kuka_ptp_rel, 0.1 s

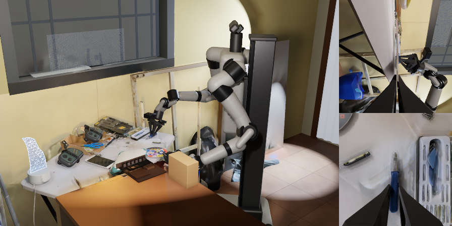R joints 4 29 -28 -123 -33 57 -59, 420 -61 22, 22 42 -88, 89 -45 1, 14. L joints 40 17 23 -109 69 61 -46, 319 154 3, 70 -72 1, -1 0 100, 1. Camera 71 1853 856, 12 -93 -34, -99 -13 0

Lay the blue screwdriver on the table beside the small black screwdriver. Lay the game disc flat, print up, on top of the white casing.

R: PTP_REL {A1 -0.32, A2 0.17, A3 -0.11, A4 -0.54, A5 -0.01, A6 0.68, A7 -0.37}
R: GRIP(0.0)
L: PTP_REL {A1 0.29, A2 -0.34, A3 0.45, A4 -1.17, A5 0.69, A6 0.72, A7 1.06}
L: GRIP(0.0)
